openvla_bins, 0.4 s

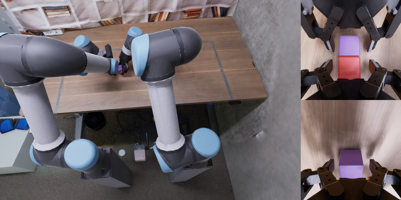R -189 -202 1161, -39 54 75, 26 84 -47, 70. L -229 -197 1147, 43 34 84, 25 85 -47, 72. Camera 946, -2 -48 -88

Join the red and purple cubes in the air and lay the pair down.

130 121 116 129 128 128 216 126 125 121 128 128 128 216
